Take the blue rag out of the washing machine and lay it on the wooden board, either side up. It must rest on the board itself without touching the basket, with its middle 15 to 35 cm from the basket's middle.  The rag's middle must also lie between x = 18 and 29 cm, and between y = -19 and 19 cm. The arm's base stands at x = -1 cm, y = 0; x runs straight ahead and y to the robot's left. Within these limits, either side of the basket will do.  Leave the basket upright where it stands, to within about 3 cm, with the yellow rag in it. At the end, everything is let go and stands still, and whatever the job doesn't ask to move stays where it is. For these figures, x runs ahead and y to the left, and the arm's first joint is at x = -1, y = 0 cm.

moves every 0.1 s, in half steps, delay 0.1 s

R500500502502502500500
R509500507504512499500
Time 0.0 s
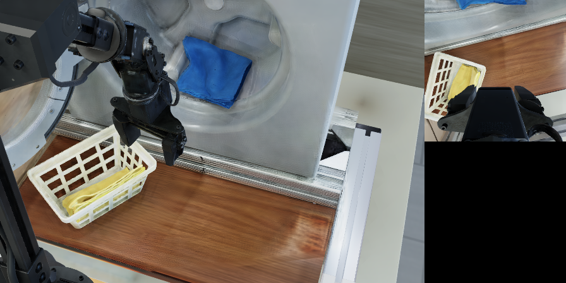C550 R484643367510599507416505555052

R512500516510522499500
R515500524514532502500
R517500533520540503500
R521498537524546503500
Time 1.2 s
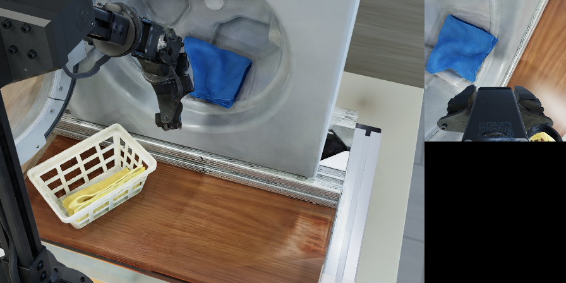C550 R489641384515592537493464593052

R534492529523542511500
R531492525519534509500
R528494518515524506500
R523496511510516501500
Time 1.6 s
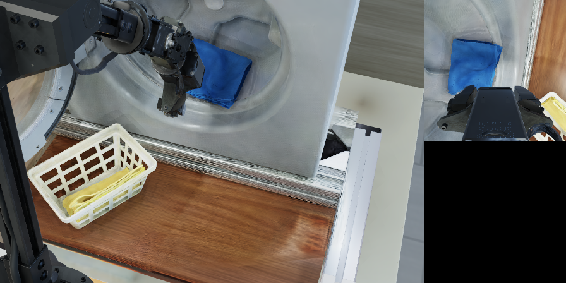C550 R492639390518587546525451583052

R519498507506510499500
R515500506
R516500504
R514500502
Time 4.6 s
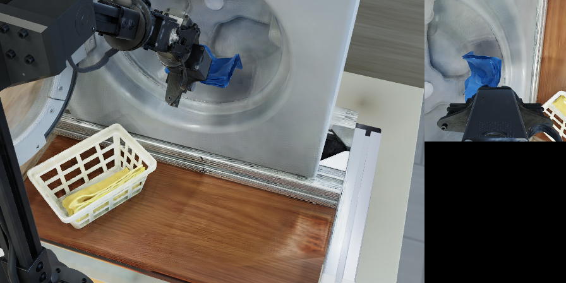C550 R495635391520584550530446579015

R501502494
R501502494
R501500496
hold
hold
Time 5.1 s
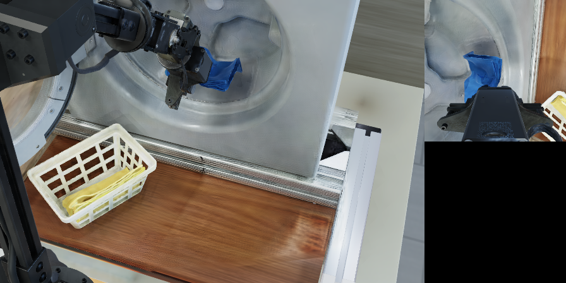C550 R495635390520585549531447579015

hold
R494498471494500501490
R489496440487502504490
R487492425487502504490
R495490453494502501490
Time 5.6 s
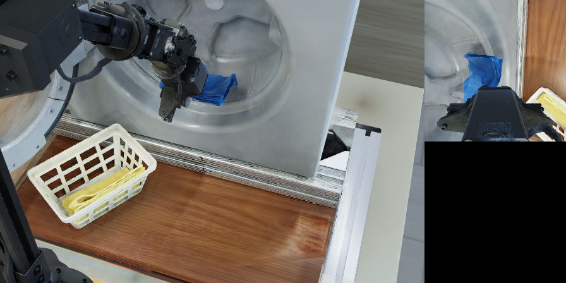C550 R493635382518588543532453582015

R499494453494502501490
R497498439489502505490
R497498425487502504490
R501496452494502501490
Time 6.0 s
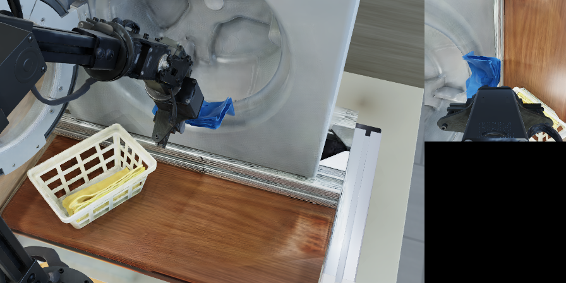C550 R492635370517592536532460586015

R518504456493504503490
R530512448489504505490
R539516437487506504490
R543532454487506504490
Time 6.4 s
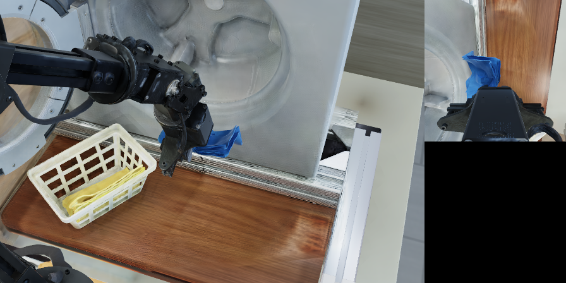C550 R494636362515594531533466588015

R547550470487508506490
R545562480485506506490
R532542488492506503490
R521546495492504503490
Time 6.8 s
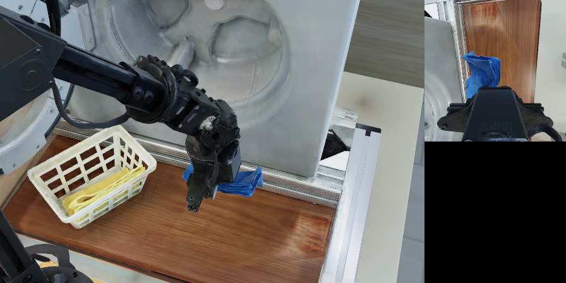C550 R501644354512597521536476590015

R517562494490502503490
R513572492487502504490
R511552494490502503490
R508542497492502501490
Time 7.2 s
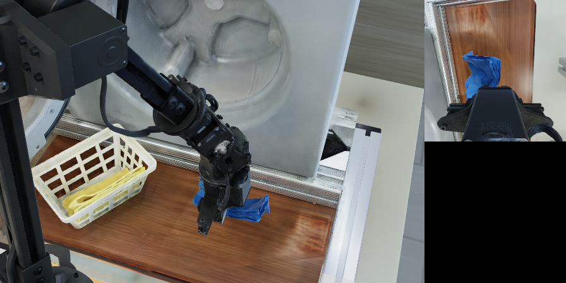C550 R504655352510599513539484591015

R508540499496502499490
R504540501496500501490
R504532501496500501490
R506526503496500499490
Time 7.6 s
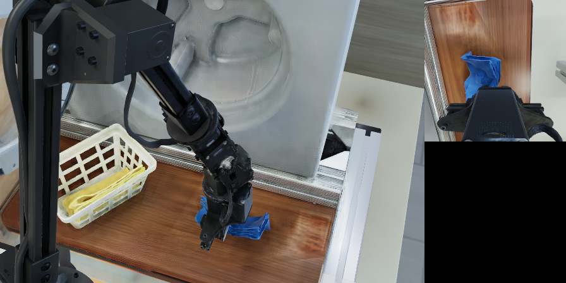C550 R504662350508599508539489591015

R506522503
R503518505498500500490
R503518505
R503518505
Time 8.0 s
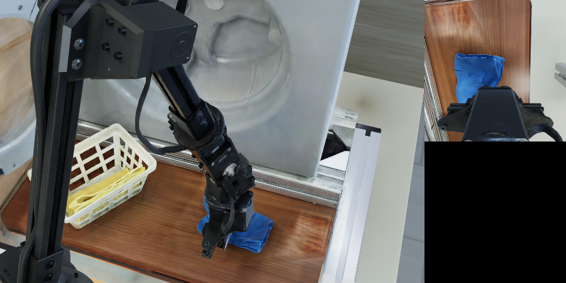C550 R505666350508600505540492591015

R504518503498500500490
R503512505
R503508507
R503504507
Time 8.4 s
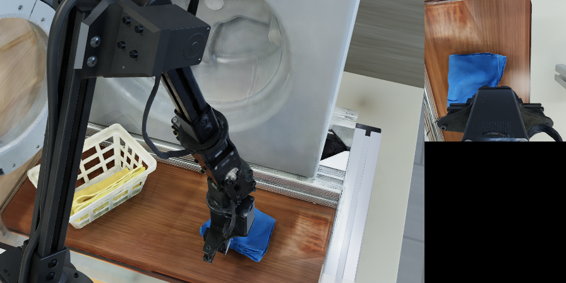C550 R505668349508600504540494591015

R503504505
R503502505
R503502505
R503502505
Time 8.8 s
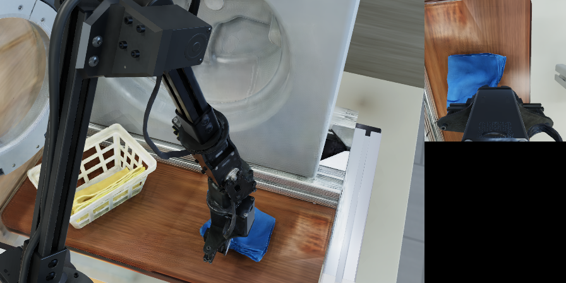C550 R505668349507600504541494591015

R502502502
R502500502
hold
hold
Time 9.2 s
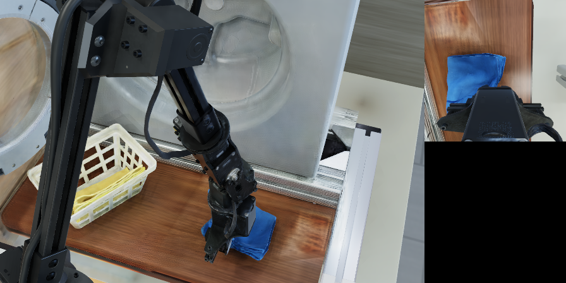C550 R506669350508600504541493591015

R500500500500500500526
R500500500500500500526
R500500500500500500520
hold
hold
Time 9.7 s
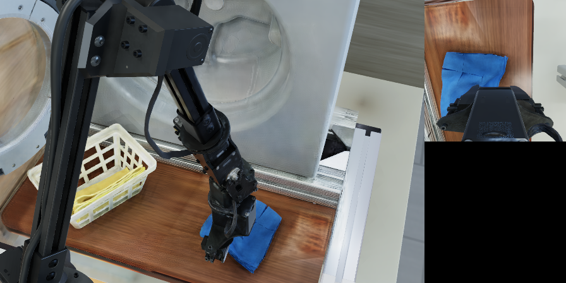C550 R506669350508600504541493591039

hold
hold
R499472496500500500512
R497444492500500500512
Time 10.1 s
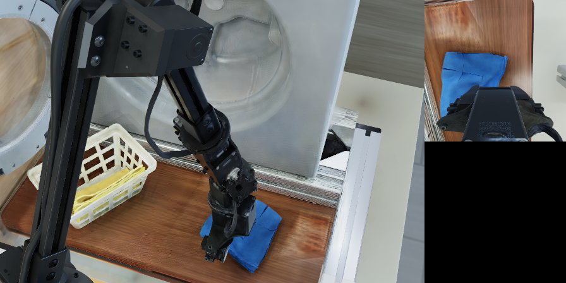C550 R506668350508600504540493591042

R480412501502502498507
R460396510
R438402523
R422414537502494498500
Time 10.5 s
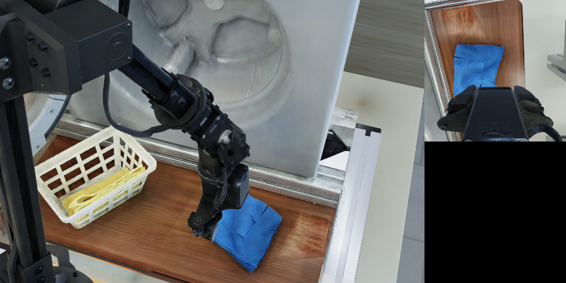C550 R502652351508600504544493589051

R444452524500490500500
R474482510500490500500
R492498499
R497500495
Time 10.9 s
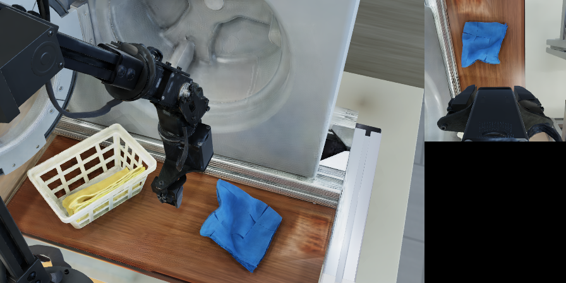C550 R493644355508599505541492591051

R499500496
R497500495
hold
hold
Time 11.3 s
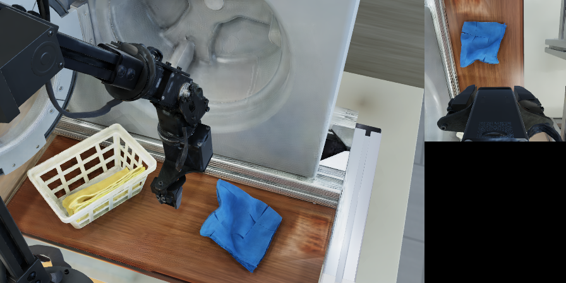C550 R493644354508600505541493591051

hold
hold
hold
hold
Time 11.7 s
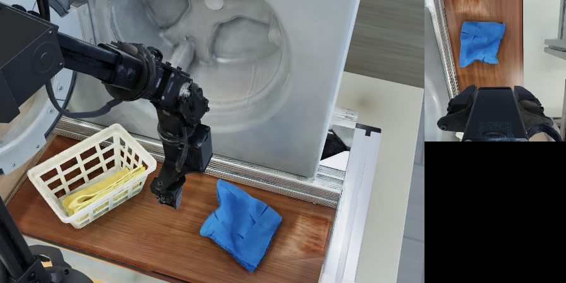C550 R493644354508600504541493591051

hold
hold
hold
hold
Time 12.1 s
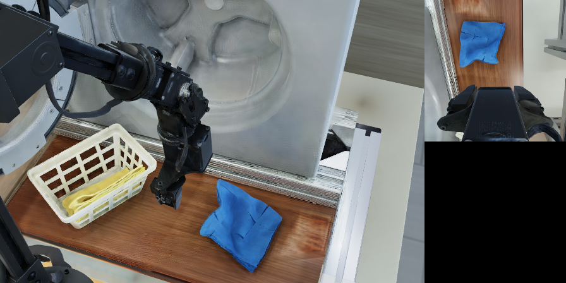C550 R493644354508600504541493591051

hold
hold
hold
hold
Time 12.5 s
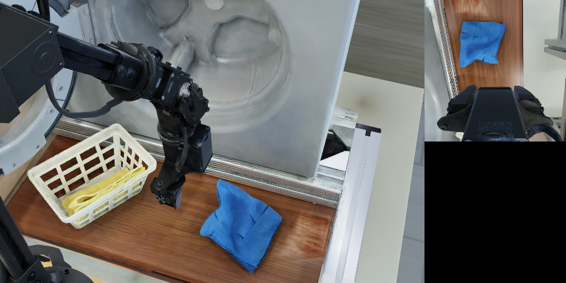C550 R493644354508600504541493591051

done
